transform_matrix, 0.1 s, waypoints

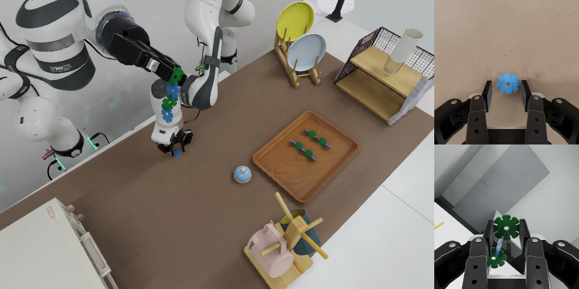R 563 -205 635, 100 5 6, 0 -69 72, 32. L 320 -111 19, 1 0 -100, -26 -97 0, 42. Camera 877 -376 957, -42 36 -83, 65 76 -1
right matrix: -0.077 -0.003 0.997 0.563 0.719 -0.693 0.053 -0.205 0.691 0.721 0.055 0.635; gripper: 0.032
left matrix: 0.965 -0.261 0.007 0.320 -0.261 -0.965 -0.001 -0.111 0.007 -0.001 -1.000 0.019; gripper: 0.042

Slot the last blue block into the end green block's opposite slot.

right matrix: -0.083 -0.002 0.997 0.563 0.718 -0.694 0.058 -0.205 0.691 0.720 0.059 0.636; gripper: 0.000
left matrix: 0.966 -0.259 0.004 0.319 -0.259 -0.966 0.005 -0.112 0.002 -0.006 -1.000 0.015; gripper: 0.041
